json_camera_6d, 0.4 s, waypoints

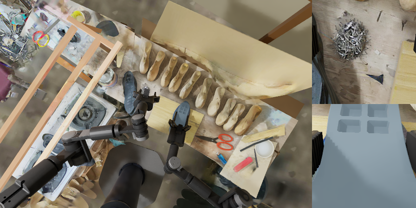R 152 66 1321, 26 -76 60, 95 31 -1, 63. L -44 -64 1231, 9 -37 92, 98 21 -1, 72. Camera 1364, 0 -5 -100
{"right": {"position": [0.152, 0.066, 1.321], "rotation": [0.173, -0.571, -0.802, 0.951, 0.308, -0.014], "gripper": 0.063}, "left": {"position": [-0.044, -0.064, 1.231], "rotation": [0.192, -0.904, -0.383, 0.978, 0.210, -0.007], "gripper": 0.072}}

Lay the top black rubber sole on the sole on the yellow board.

{"right": {"position": [0.152, 0.066, 1.327], "rotation": [0.171, -0.570, -0.804, 0.954, 0.299, -0.009], "gripper": 0.075}, "left": {"position": [-0.045, -0.064, 1.232], "rotation": [0.198, -0.906, -0.374, 0.976, 0.217, -0.009], "gripper": 0.075}}
